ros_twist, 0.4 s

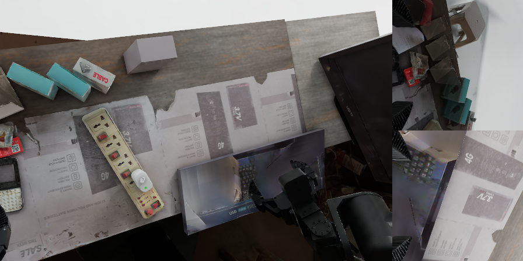R 140 -285 67, 40 -19 -90, 28 -91 32, 105. L 267 348 152, 79 -19 -58, -25 -97 -2, 105. Camera 332 126 732, -6 -33 -94, -20 -92 33

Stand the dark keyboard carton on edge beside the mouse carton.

right_twist: {linear: {x: -0.092, y: 0.013, z: 0.023}, angular: {x: -0.28, y: -0.41, z: 0.41}}
right_gripper: {position: 0.105}
left_twist: {linear: {x: 0.000, y: 0.000, z: 0.000}, angular: {x: 0.00, y: 0.00, z: 0.00}}
left_gripper: {position: 0.105}
